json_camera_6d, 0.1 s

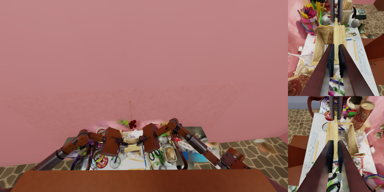R -36 338 689, -68 59 44, -9 -66 75, 7. L -128 346 686, 73 47 49, 8 65 -75, 7. Base. Camera 871, 1 -75 -66
{"right": {"position": [-0.036, 0.338, 0.689], "rotation": [-0.727, -0.470, -0.501, -0.089, -0.659, 0.747], "gripper": 0.007}, "left": {"position": [-0.128, 0.346, 0.686], "rotation": [0.676, -0.592, -0.438, 0.084, 0.653, -0.753], "gripper": 0.007}, "base": [0.000, 0.000, 0.000]}

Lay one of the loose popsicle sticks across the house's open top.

{"right": {"position": [-0.037, 0.336, 0.693], "rotation": [-0.726, -0.471, -0.501, -0.089, -0.658, 0.747], "gripper": 0.003}, "left": {"position": [-0.128, 0.344, 0.690], "rotation": [0.676, -0.592, -0.438, 0.084, 0.653, -0.753], "gripper": 0.002}, "base": [0.000, 0.000, 0.000]}
